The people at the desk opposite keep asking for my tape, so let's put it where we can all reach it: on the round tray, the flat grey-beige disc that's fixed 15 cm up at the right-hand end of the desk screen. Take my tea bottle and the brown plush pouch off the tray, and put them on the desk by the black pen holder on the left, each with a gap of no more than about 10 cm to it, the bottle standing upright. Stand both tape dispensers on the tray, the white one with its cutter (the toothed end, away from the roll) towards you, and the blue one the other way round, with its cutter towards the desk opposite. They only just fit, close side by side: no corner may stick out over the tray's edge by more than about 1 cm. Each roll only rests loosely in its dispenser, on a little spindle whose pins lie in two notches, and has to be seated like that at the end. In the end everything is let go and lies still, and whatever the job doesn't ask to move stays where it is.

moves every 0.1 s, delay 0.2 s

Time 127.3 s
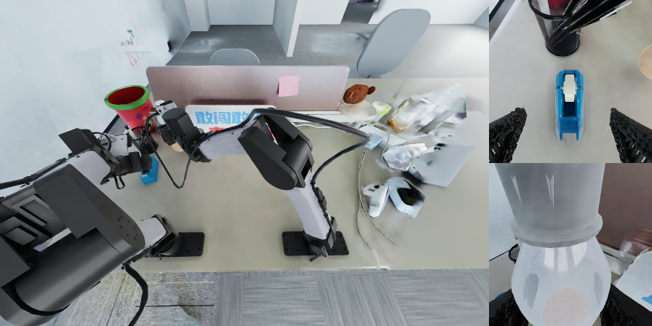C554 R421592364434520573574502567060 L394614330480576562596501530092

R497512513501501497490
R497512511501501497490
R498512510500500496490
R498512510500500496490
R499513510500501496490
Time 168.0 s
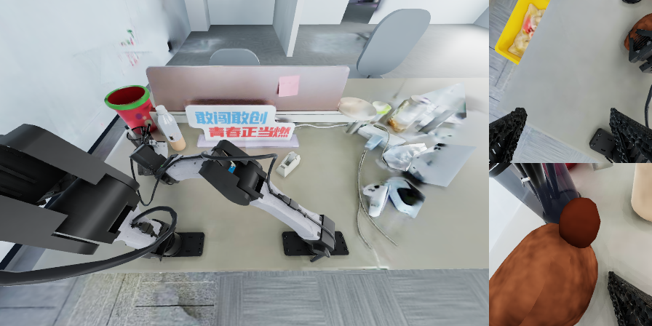C554 R400631342440556556580544541088 L376592287483595528586501550092

R525442487504504507500
R528439494506506507500
R533441499507508505500
R538445501507509503500
R540449502506510502500
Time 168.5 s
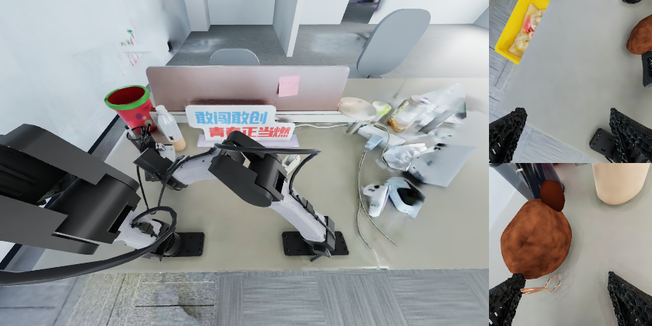C554 R415625334446561558584538538088 L376592287483595528586501550092

R543453501506510501500
R546456502506511500500
R548459502506511499500
R548460503505512498500
R549461503505512498500
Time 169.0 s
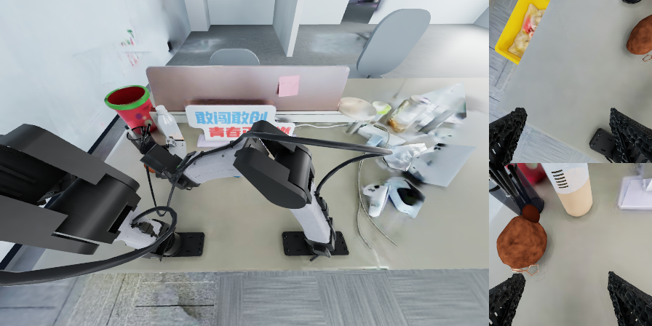C554 R430618334455561565589532532088 L376592287483595528586501550092

R551463504505513498500
R554467503505513497500
R554469503505514497500
R555471504504515497505
R557473505504517497505
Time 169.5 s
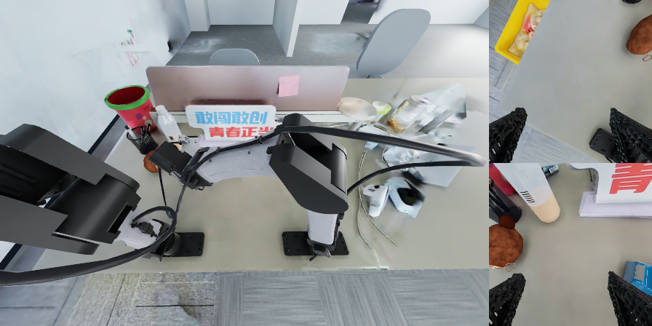C554 R448612333469562572595522522088 L376592287483595528586501550092

R559474506504517497500
R561477506504518497500
R561479505504519497500
R561480505504520497500
R561482504503520497500
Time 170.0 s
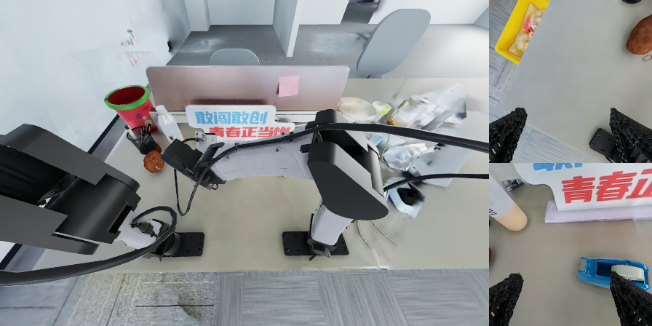C554 R464608334485563577599515507093 L376592287483595528586501550092

R563483503503521497500
R563484503503521497500
R563486502503522497500
R563487502503523497500
R558488501503521497500
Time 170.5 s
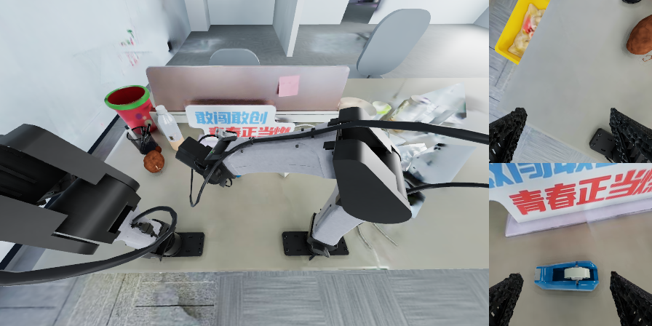C554 R484607336508563577598508483093 L376592287483595528586501550092

R559488500503522497500
R561488499503522497500
R558488498504520497500
R559489498503520496500
R559489497503520496500
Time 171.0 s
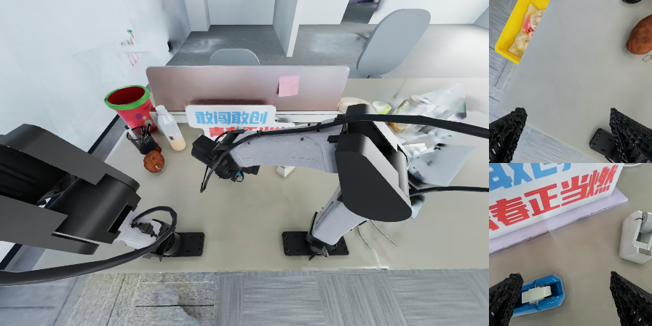C554 R502608338530563572591504458093 L376592287483595528586501550092

R558489498503520495500
R558492496503517495500
R557495496503514496500
R555497496503512496500
R541493498504509498500
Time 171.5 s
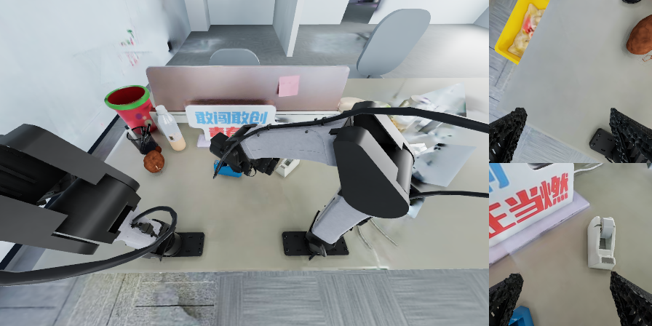C554 R520611338549562562579499439093 L376592287483595528586501550092

R530494500505505499500
R525495501506502500500
R525497501505501500500
R522495503505501499500
R516492504505500499500
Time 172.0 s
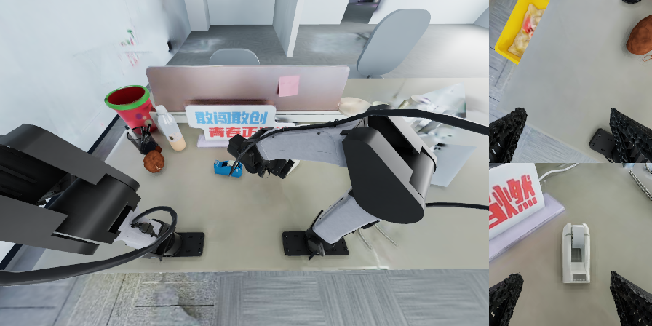C554 R533615337555561557573497432093 L376592287483595528586501550092

R514492503505499499500
R514492502505499499500
R515492502505500499500
R514492502505500499500
R514492502504500499500
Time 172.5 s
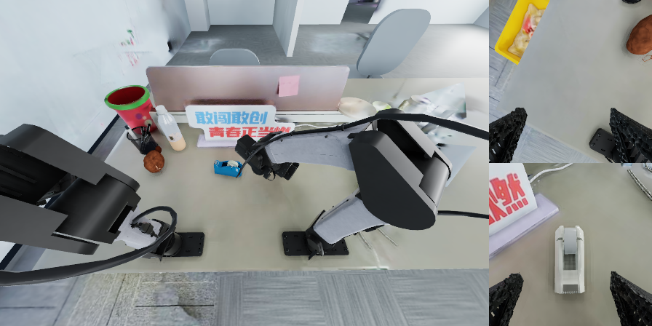C554 R536617338555561557573497432093 L376592287483595528586501550092

R513491501504499499500
R510489502504499500500
R508488501504500500500
R506488501504500500500
R506489500504500499500
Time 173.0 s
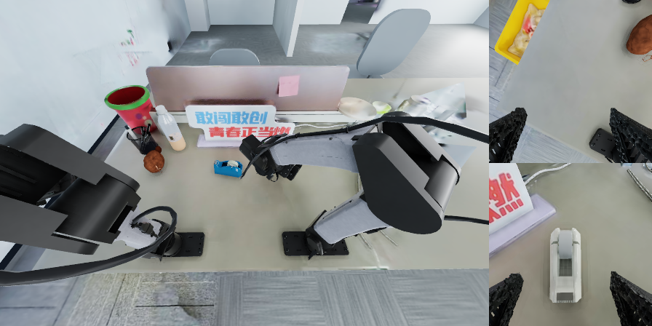C554 R539618339555561557573497432093 L376592287483595528586501550092

R506489500504500499500
R506490500503500499500
R505494500
R503497500
R502500499
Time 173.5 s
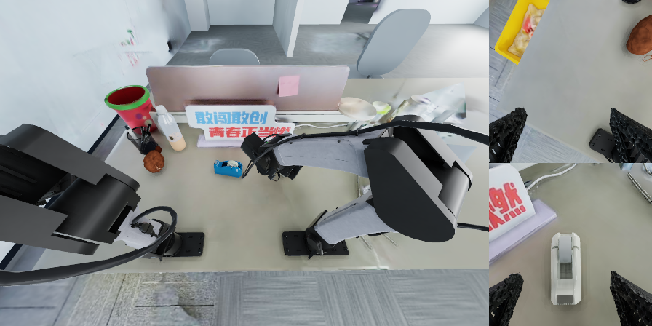C554 R540615339555559559573500432093 L376592287483595528586501550092

hold
hold
hold
hold
R504508508
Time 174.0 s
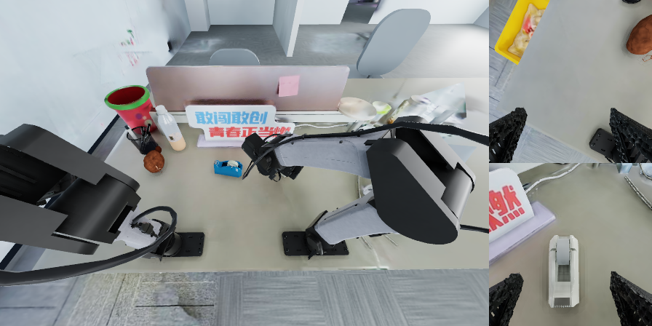C554 R541615339556558559573499432093 L376592287483595528586501550092

R508517515
R510527518
R507534519
R502535517
R499531515500497502500
R495523513501497503500
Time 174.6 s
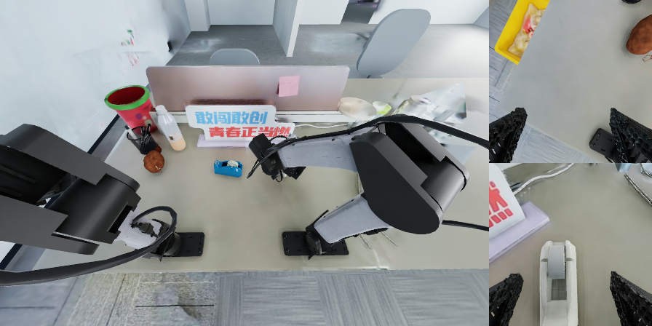C554 R547623343558557558572497430093 L376592287483595528586501550092

R494519510500498504500
R493514507499498503500
R494512504498498503500
R495512502498498503500
R496512501497498502500
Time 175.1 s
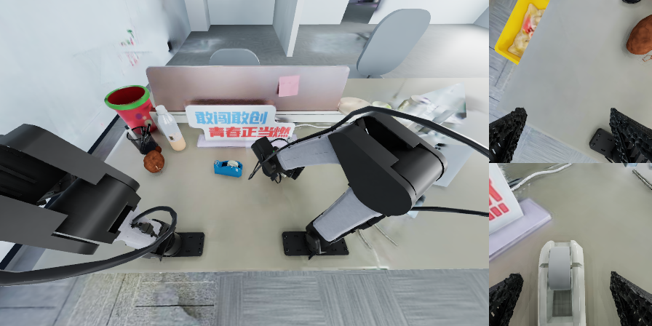C554 R546627346557556560572500431093 L376592287483595528586501550092

R496512500497499502460
R496511500496499502460
R496509500497499502460
R497505501498499502460
R498502501499500501460
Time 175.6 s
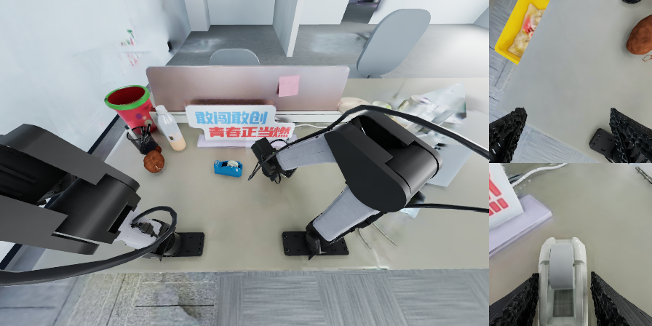C554 R546629346557557560573499432049 L376592287483595528586501550092

R499502500499500501460
R499502500499500501460
R499502500499500501460
R499490500
R499478500
R504457502
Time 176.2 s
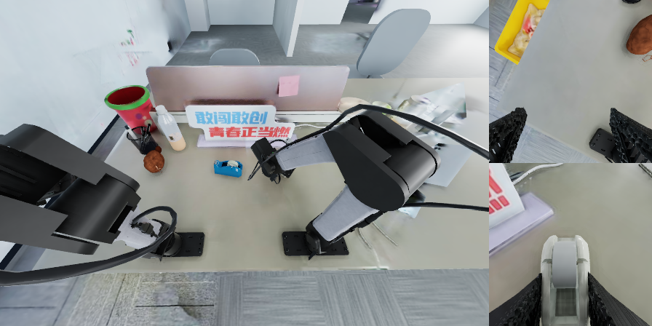C554 R546629346556557560573500432042 L376592287483595528586501550092

R509437504
R516432508504500499490
R520437512506501497490
R522451511505500495490
R522459510504500495490
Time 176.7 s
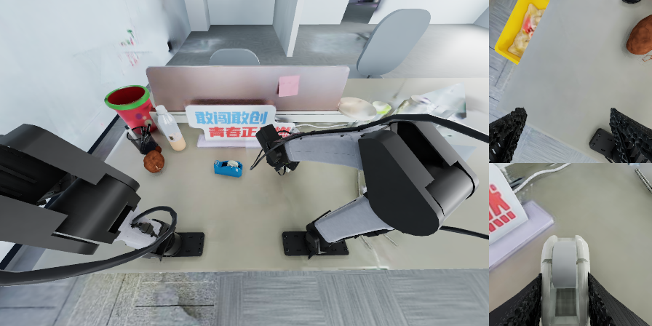C554 R548616348553563557573500432042 L376592287483595528586501550092

R515463509506499496490
R507464510509499497490
R501466510511499498490
R501468510511500498490
R501468510512501498490
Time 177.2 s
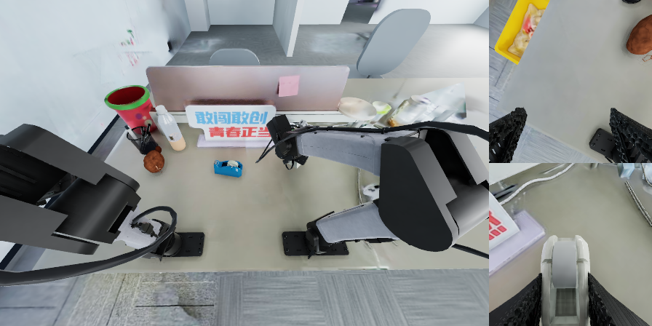C554 R554614348554565553574493433042 L376592287483595528586501550092

R501467510512501499490
R502470510511502499490
R503477508509502498490
R503488504505502497490
R503496501503502497490
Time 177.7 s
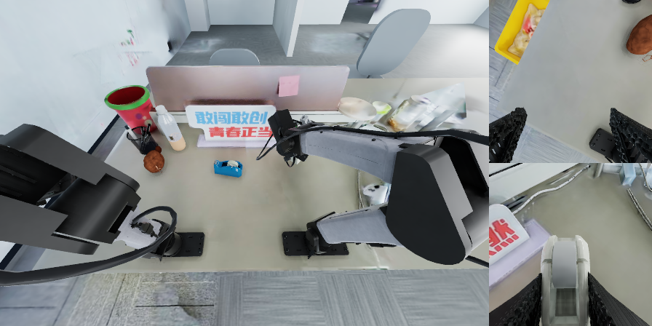C554 R553607350553561558574499433042 L376592287483595528586501550092

R501499501
hold
hold
R499502501
R499503500
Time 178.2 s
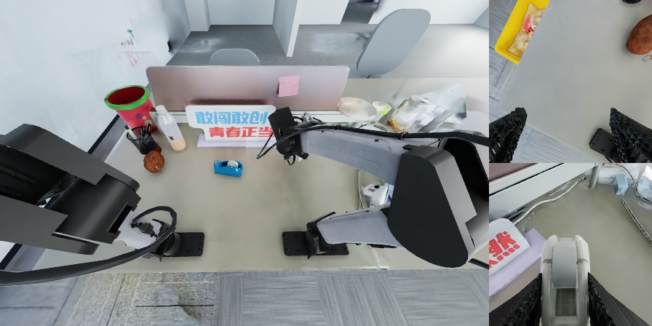C554 R555606350556558559573499432042 L376592287483595528586501550092

R499503499
R500503499
R500504499
R500503499
R500504499
R500504499
R500504499
R500504499
R500504499
R500503499
R500503499
R500502499
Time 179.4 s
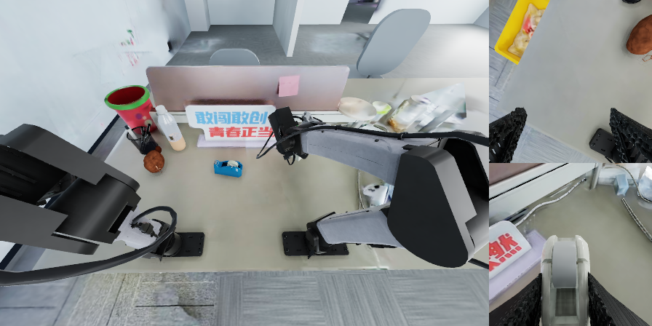C554 R554605350556558559573500431042 L376592287483595528586501550092

R500502499
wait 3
R510496502499496500490
R521492505499492500490
R532486508500487500490
R537476511502483501490
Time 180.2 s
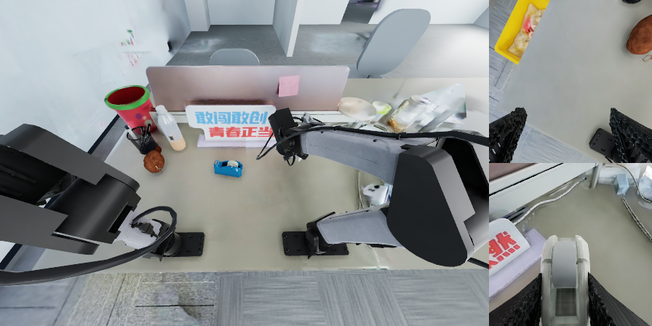C554 R557607350556559558574497433042 L376592287483595528586501550092

R533470517504479501490
R529469521504476500490
R525470523504473500490
R524470524504472500490
R523466525506470500490
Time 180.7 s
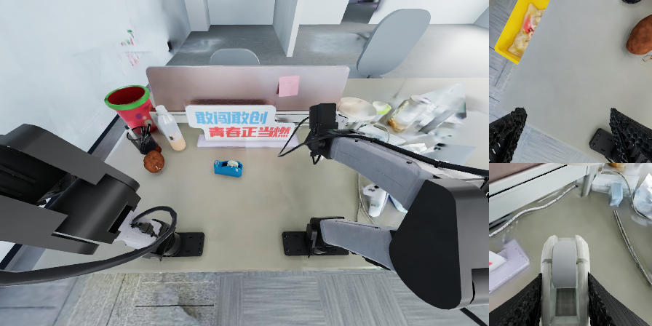C554 R577603351549562561580496440042 L376592287483595528586501550092

R522458529509469499490
R522450534513469499490
R523447537514468498490
R523450536513468498490
R523451534512468498490
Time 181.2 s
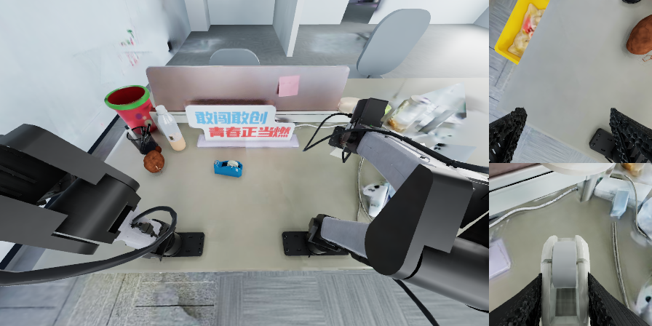C554 R593600353535567566589497455042 L376592287483595528586501550092

R521453535511468497490
R520454535511469497490
R518457535511469498490
R514460539511471498490
R511463544511474499490
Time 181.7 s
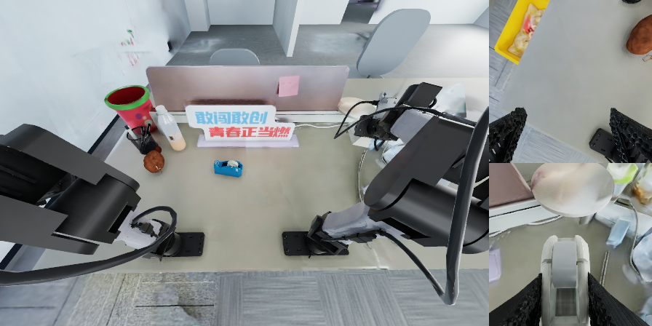C554 R609593362519566573597499475042 L376592287483595528586501550092

R507465547511475499490
R501468550511479499490
R496471550511482499490
R499473559513485497490
R498476572515485495490
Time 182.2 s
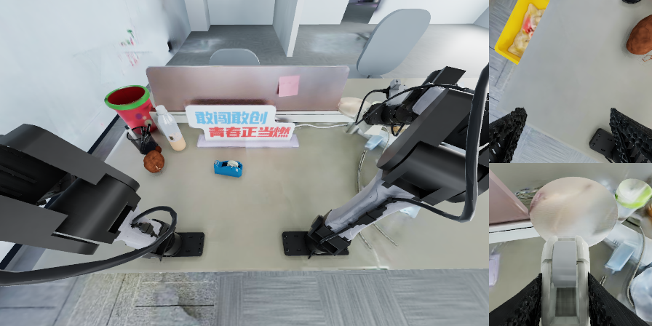C554 R616591372507568573599502488042 L376592287483595528586501550092

R497478569518486493490
R496481579521486491490
R496481578524485490490
R497482577525485490490
R497483575527484489490
